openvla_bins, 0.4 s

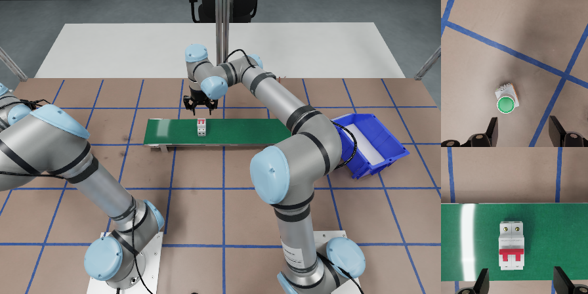R -79 -149 1064, 1 53 85, 100 -2 0, 66. L -768 -25 1077, 1 54 84, 91 -35 21, 55. Camera 956, 0 -53 -85

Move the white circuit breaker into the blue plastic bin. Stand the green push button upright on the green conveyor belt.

128 129 130 128 128 128 190 128 129 129 128 128 128 163
